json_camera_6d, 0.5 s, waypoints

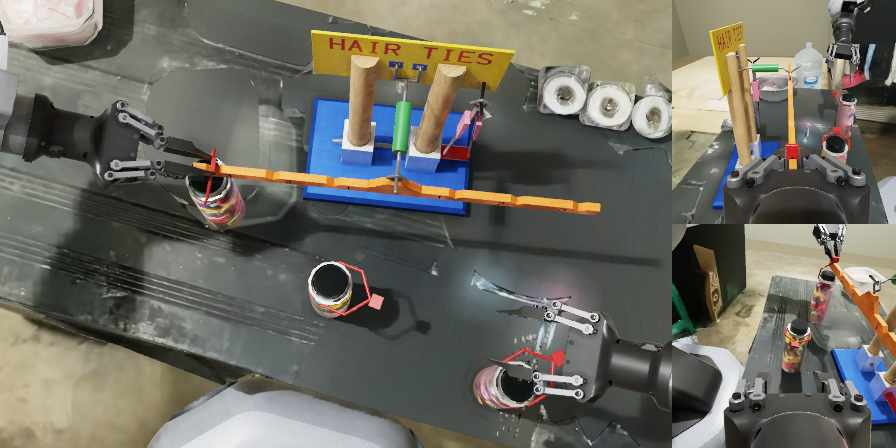R 180 123 892, -77 -11 63, 22 -97 10, 52. L -142 -65 906, 91 19 38, -10 97 -23, 15. Camera 1134, 0 -22 -98
{"right": {"position": [0.180, 0.123, 0.892], "rotation": [-0.599, -0.210, -0.772, 0.218, -0.971, 0.095], "gripper": 0.052}, "left": {"position": [-0.142, -0.065, 0.906], "rotation": [0.410, -0.168, -0.896, -0.102, 0.968, -0.229], "gripper": 0.015}}

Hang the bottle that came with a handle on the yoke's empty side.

{"right": {"position": [0.226, 0.126, 0.908], "rotation": [-0.730, 0.007, -0.684, -0.108, -0.989, 0.105], "gripper": 0.044}, "left": {"position": [-0.142, -0.065, 0.906], "rotation": [0.409, -0.170, -0.896, -0.101, 0.968, -0.230], "gripper": 0.000}}
